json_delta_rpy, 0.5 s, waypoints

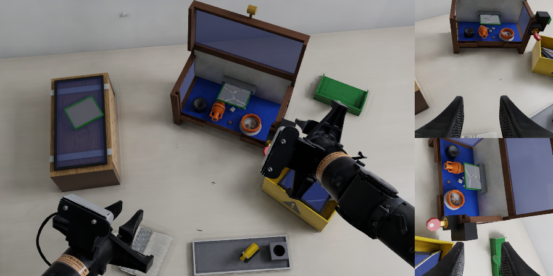R 337 -161 252, 77 12 -63, 60 -47 65, 32. L 244 132 225, 70 -49 -52, -54 -84 5, 32. Camera 4 33 950, 44 -6 -89, -13 -99 0

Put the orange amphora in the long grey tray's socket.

{"right": {"position": {"x": 31.9, "y": 26.0, "z": -29.9}, "rotation": {"roll": -22.4, "pitch": 3.5, "yaw": 10.3}, "grip": 0.33}, "left": {"position": {"x": 13.7, "y": 95.5, "z": 55.8}, "rotation": {"roll": 1.9, "pitch": -4.8, "yaw": 16.7}, "grip": 0.33}}
